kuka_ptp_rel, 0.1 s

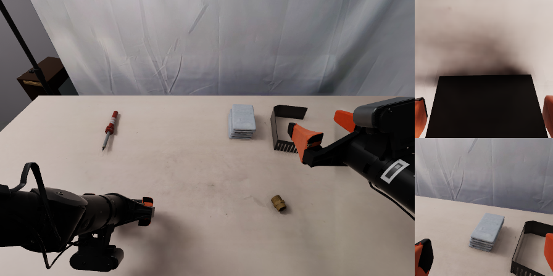R joints 15 47 -13 -10 -16 8, 266 -213 245, 93 29 -21, 30 -96 0, 99. L joints -48 84 -18 74 18 71, 216 176 35, 50 -4 -87, 8 100 0, 100. Camera -15 -9 493, 71 -1 -71, -1 -100 0

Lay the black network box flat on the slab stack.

R: GRIP(99.8)
L: PTP_REL {A1 0.09, A2 0.05, A3 0.03, A4 0.29, A5 -0.06, A6 -0.24}
